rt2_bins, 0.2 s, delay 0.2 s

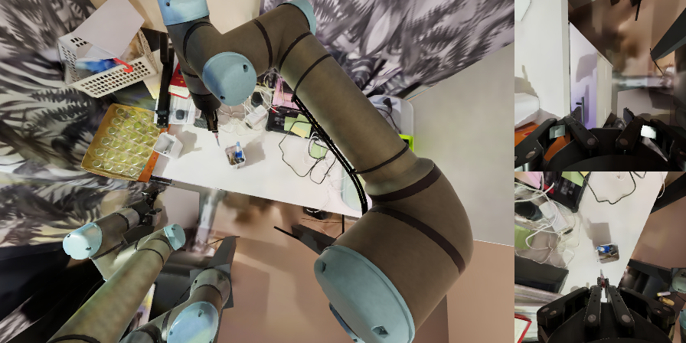R 583 195 226, -18 6 -98, -98 -4 18, 9. L 387 498 -3, 35 -13 -93, -87 32 -37, 87. Camera 320 119 720, 18 -10 -98, -15 -99 7

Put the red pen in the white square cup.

0 123 136 131 129 122 136 255 128 128 128 128 128 128 1
